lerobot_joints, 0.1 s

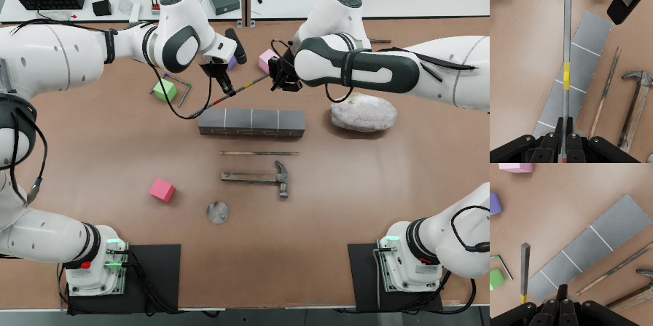R joints 45 7 -5 -116 21 136 71, 455 -75 260, 3 34 -94, -69 -67 -27, 0. L joints -12 17 -31 -109 -11 133 37, 463 63 227, -9 -33 -94, -94 -29 19, 7. Camera -87 20 1037, 35 0 -94, -1 -100 -1
{"right_j1.pos": 44.7, "right_j2.pos": 6.8, "right_j3.pos": -4.8, "right_j4.pos": -116.3, "right_j5.pos": 21.1, "right_j6.pos": 136.5, "right_j7.pos": 71.0, "right_grip.pos": 0, "left_j1.pos": -12.2, "left_j2.pos": 16.9, "left_j3.pos": -30.6, "left_j4.pos": -109.4, "left_j5.pos": -11.2, "left_j6.pos": 132.7, "left_j7.pos": 36.6, "left_grip.pos": 8}

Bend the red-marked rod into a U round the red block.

{"right_j1.pos": 44.8, "right_j2.pos": 6.4, "right_j3.pos": -4.8, "right_j4.pos": -117.0, "right_j5.pos": 21.2, "right_j6.pos": 136.8, "right_j7.pos": 70.9, "right_grip.pos": 0, "left_j1.pos": -12.3, "left_j2.pos": 17.3, "left_j3.pos": -30.6, "left_j4.pos": -109.0, "left_j5.pos": -11.0, "left_j6.pos": 132.5, "left_j7.pos": 36.4, "left_grip.pos": 0}
